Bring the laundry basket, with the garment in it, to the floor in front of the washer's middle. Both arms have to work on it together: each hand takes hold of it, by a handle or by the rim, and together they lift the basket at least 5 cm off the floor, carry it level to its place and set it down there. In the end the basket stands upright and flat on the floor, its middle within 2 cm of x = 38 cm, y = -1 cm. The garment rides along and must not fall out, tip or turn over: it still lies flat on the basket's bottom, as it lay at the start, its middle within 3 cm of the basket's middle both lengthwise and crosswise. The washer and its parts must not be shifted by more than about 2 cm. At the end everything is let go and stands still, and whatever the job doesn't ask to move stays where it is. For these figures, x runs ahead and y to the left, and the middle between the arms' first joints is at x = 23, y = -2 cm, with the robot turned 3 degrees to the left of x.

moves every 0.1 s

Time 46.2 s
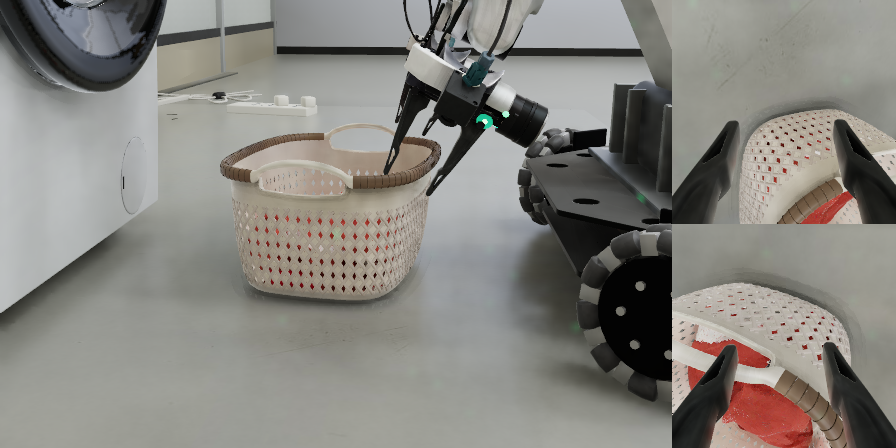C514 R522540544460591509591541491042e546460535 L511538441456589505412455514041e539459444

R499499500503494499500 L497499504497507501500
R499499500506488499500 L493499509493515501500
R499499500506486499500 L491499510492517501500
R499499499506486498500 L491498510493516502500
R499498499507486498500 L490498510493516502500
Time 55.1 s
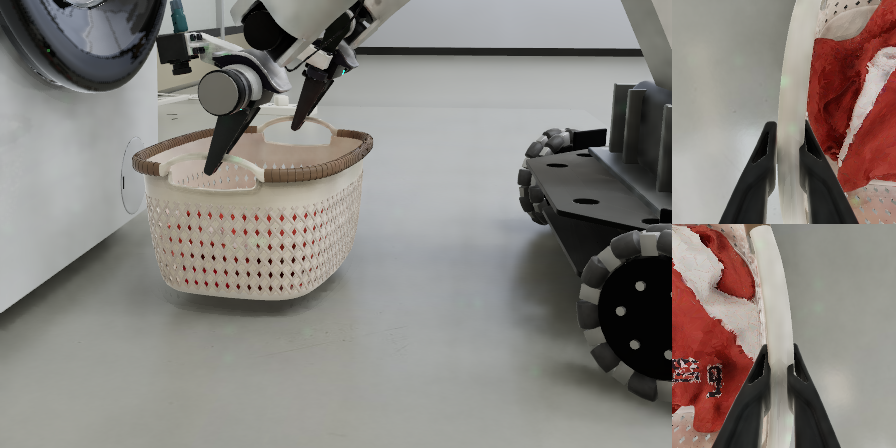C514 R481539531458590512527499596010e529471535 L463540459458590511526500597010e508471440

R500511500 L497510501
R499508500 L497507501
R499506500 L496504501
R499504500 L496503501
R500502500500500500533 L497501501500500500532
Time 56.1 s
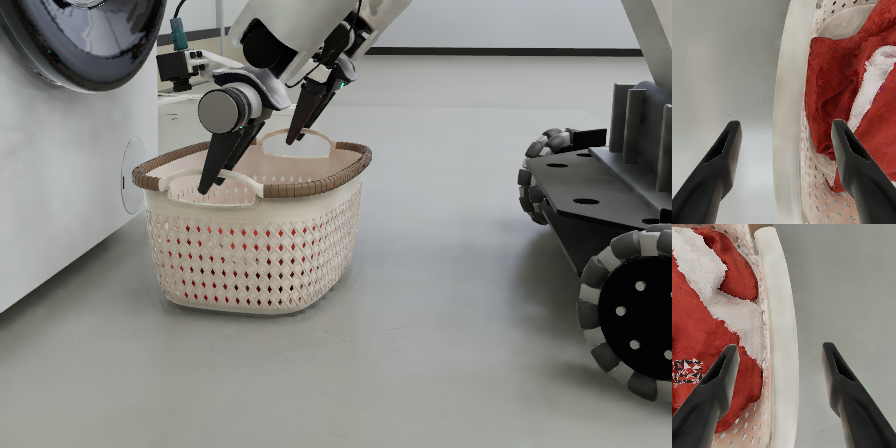C514 R481543531458590511527500596041e526471534 L462543460459590512526500596040e505471443

L498499500
R504493499 L502493499
R507486498 L505486498
R511479497e521492511 L514480495
R514474497e525489511 L517475494
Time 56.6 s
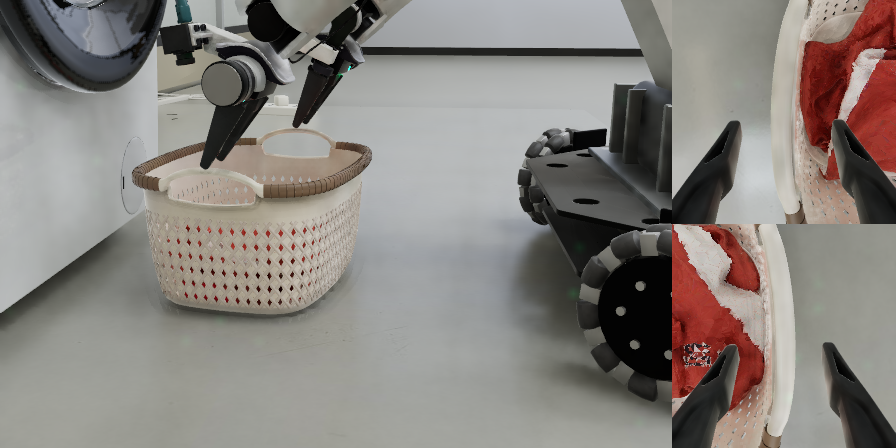C514 R484535530457590512527500596041e532469536 L464535460457590512526499596040e510470438

R514476497 L516477493
R512480497 L514481494
R506489498 L508490496
R502497499 L504499497
L502500498
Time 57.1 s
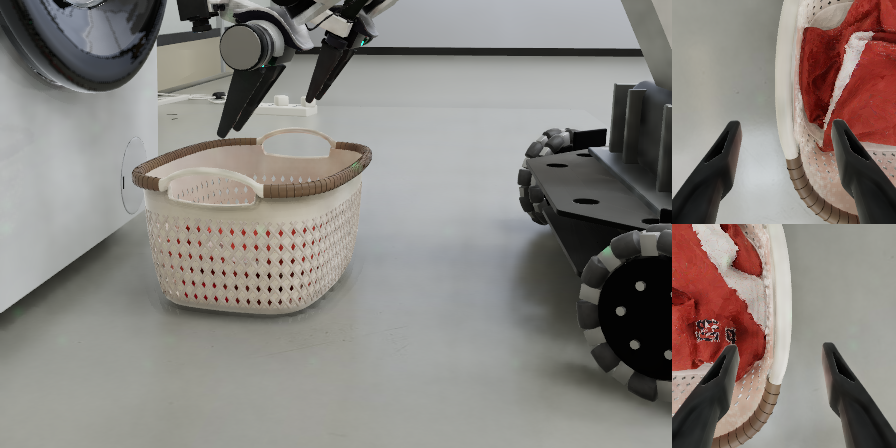C514 R487529529458590512527500596041e538466538 L468529459458590512527499596040e517467433

L502500498
L502501498
L502501498
L501501498
hold
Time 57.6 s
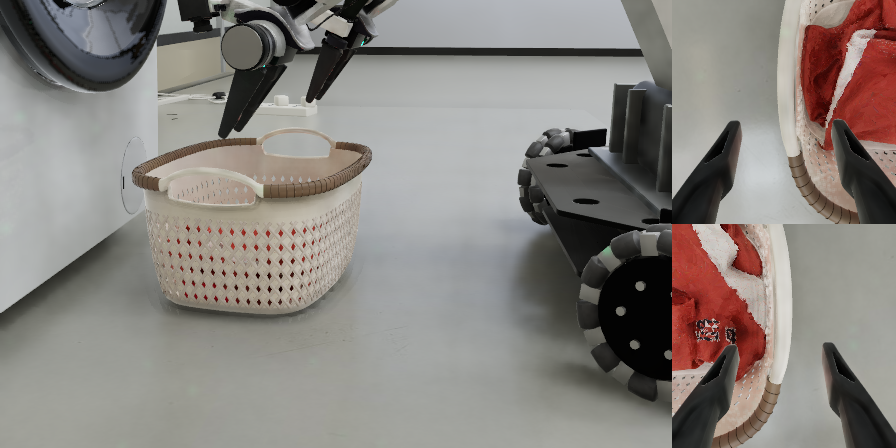C514 R487529529458590512527500596041e538466538 L468529458458590512526500596040e517467433

hold
hold
hold
hold
hold
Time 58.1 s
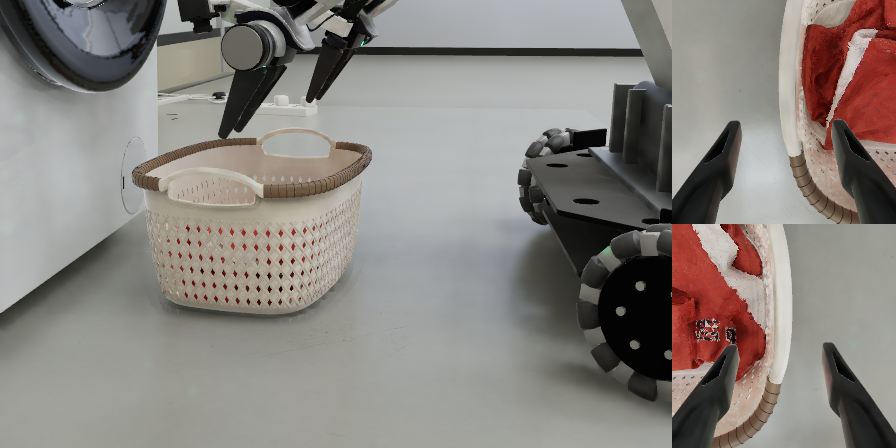C514 R487529529458590512527500596041e538466538 L468529458458590512526500597040e517467433

hold
hold
hold
hold
hold
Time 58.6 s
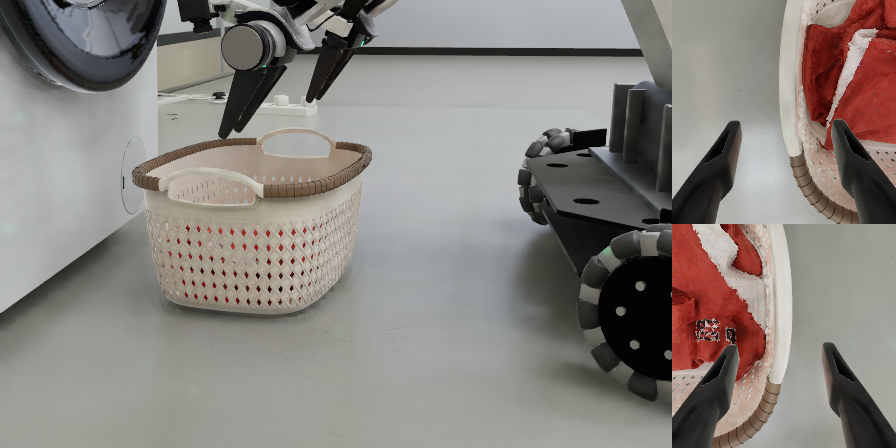C514 R487529529458590512527500596041e538466538 L468529458458590512526500597040e517467433

hold
hold
hold
hold
hold
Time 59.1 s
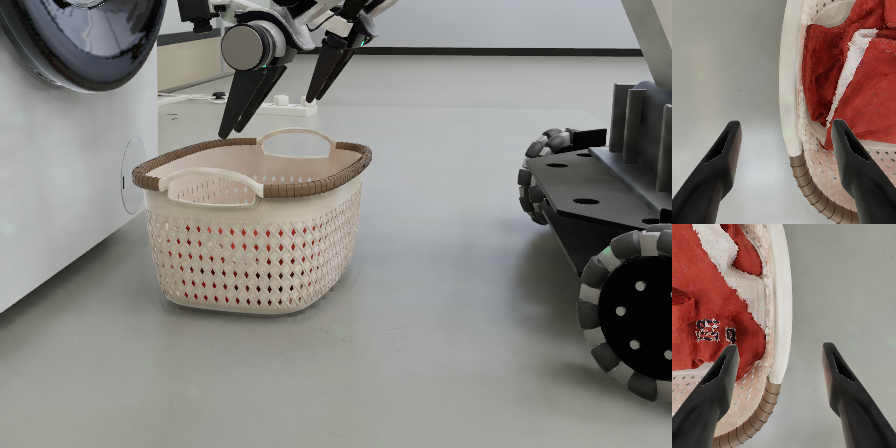C514 R487529529458590512527500596041e538466538 L468529458458590512526500596040e517467433

done
